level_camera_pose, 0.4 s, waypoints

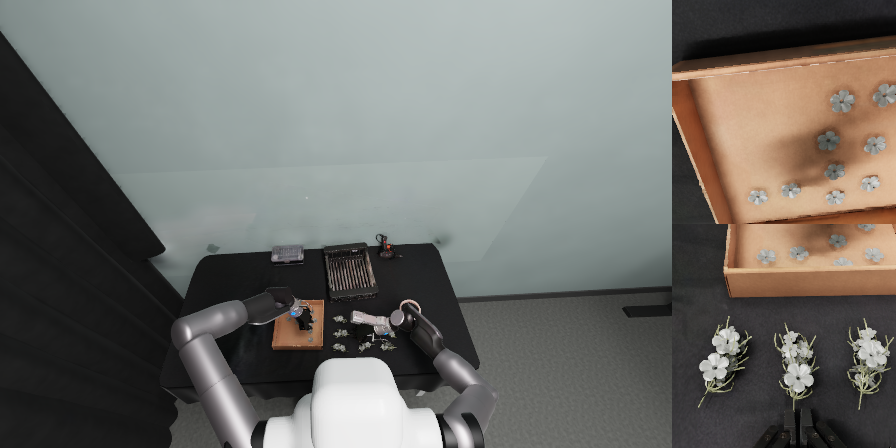R 52 1263 462, -74 67 6, 8 0 100, 4. L -119 1207 482, 26 96 -2, 9 -1 100, 19. Camera 1277, -1 76 65, 100 1 0
R513816365426567506508500600004 L470802371526596498509499600019

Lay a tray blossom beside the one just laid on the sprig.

R513816365426567506509500600000 L485803369526597498509500600012
